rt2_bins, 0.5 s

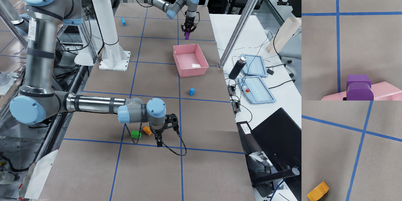R 434 -812 193, 5 0 -100, 22 -97 1, 88. L 653 187 188, 0 0 -100, 100 -3 0, 32. Camera 423 -1137 1021, -4 56 -83, 100 8 0

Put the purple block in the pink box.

0 128 128 128 128 128 128 0 133 113 139 128 128 157 255
